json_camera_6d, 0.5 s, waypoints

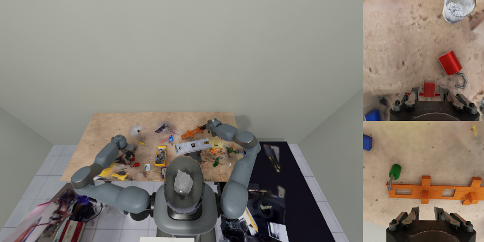R 194 59 1457, -26 7 96, -89 37 -26, 30. L -432 338 1324, 7 63 77, -23 76 -60, 40. Camera 1254, -3 -62 -78
{"right": {"position": [0.194, 0.059, 1.457], "rotation": [0.378, 0.925, 0.039, -0.889, 0.374, -0.263], "gripper": 0.030}, "left": {"position": [-0.432, 0.338, 1.324], "rotation": [0.969, 0.136, -0.204, -0.234, 0.763, -0.602], "gripper": 0.040}}

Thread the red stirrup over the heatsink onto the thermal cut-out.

{"right": {"position": [0.194, 0.059, 1.457], "rotation": [0.377, 0.926, 0.039, -0.890, 0.373, -0.264], "gripper": 0.031}, "left": {"position": [-0.431, 0.342, 1.328], "rotation": [0.970, 0.138, -0.202, -0.235, 0.758, -0.609], "gripper": 0.000}}
